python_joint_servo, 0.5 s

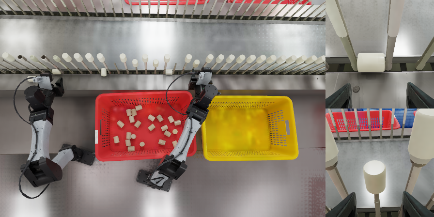R joints -9 114 105 -10 -27 -8, 596 -252 189, 90 31 -29, 32 -95 -1, 47. L joints 35 72 47 -5 13 7, 345 426 87, 82 29 -48, 34 -94 1, 56. Camera 202 -146 1081, 18 0 -98, 32 -95 6
right.servo_j([-0.156, 1.991, 1.831, -0.172, -0.466, -0.141])
right.gripper.move(0.047)
left.servo_j([0.605, 1.256, 0.824, -0.090, 0.228, 0.123])
left.gripper.move(0.056)

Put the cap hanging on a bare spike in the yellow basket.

right.servo_j([-0.145, 2.015, 1.854, -0.163, -0.465, -0.134])
right.gripper.move(0.046)
left.servo_j([0.606, 1.280, 0.827, -0.067, 0.226, 0.124])
